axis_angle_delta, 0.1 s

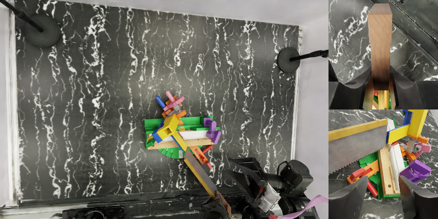R 225 -160 145, 17 97 -15, 89 -8 45, 49. L 98 -131 116, -12 -63 -77, -53 70 -49, 18. Camera 458 179 723, -6 -18 -98, 2 -98 18

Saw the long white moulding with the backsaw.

right gripper: 4.8
left position: -0.1 0.1 0.2; rotation: -0.92 0.28 -0.28 0.5; gripper: 0.0
